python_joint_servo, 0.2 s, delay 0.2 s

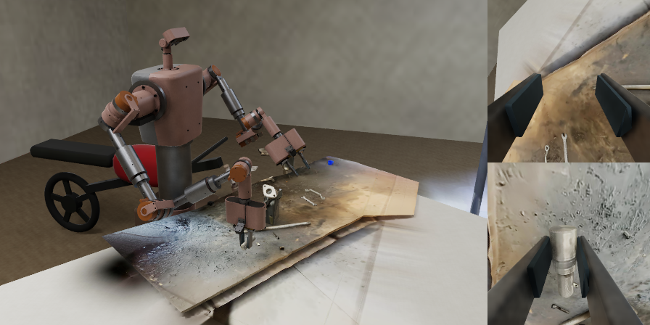R joints 134 -72 -99 -80 23 121 107, 485 -391 68, 2 0 -100, -98 18 -2, 23. L joints -128 -104 153 -89 5 85 -9, 595 -34 227, 68 -27 -68, -68 -57 -45, 50. Camera 941 -1679 865, -32 88 -34, 94 34 0
right.servo_j([2.344, -1.256, -1.731, -1.399, 0.399, 2.109, 1.865])
right.gripper.move(0.023)
left.servo_j([-2.228, -1.819, 2.679, -1.557, 0.095, 1.481, -0.150])
left.gripper.move(0.050)

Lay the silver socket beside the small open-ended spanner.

right.servo_j([2.516, -1.372, -1.796, -1.339, 0.398, 2.134, 1.824])
right.gripper.move(0.000)
